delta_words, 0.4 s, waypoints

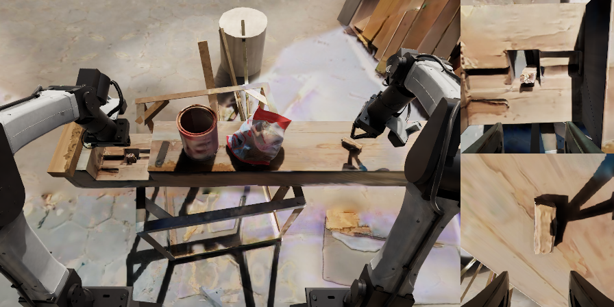R 355 635 443, -14 99 10, -57 0 -82, 44. L -313 647 412, 0 97 22, 100 0 -1, 44. Camera 703, -1 87 50, 100 1 0

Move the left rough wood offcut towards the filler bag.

R near 5 tipnear 1 close 1 L right 0 tipaway 0 open 1
